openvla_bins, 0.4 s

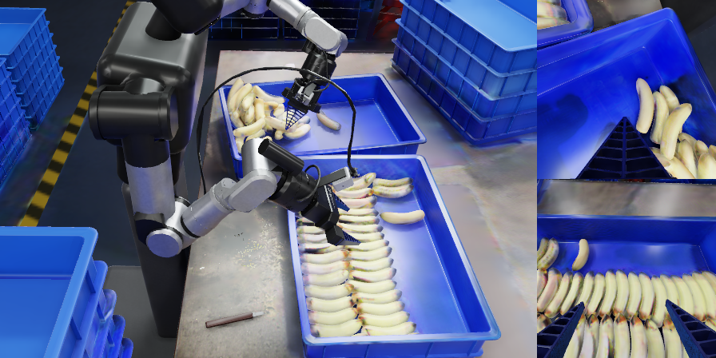R 191 105 1151, 79 39 47, 11 67 -74, 103. L 57 -156 1501, -45 85 27, -88 -47 1, 0. Camera 1001, 2 -74 -67

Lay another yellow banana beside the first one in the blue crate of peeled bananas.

128 128 128 128 128 128 255 113 125 141 112 156 127 96
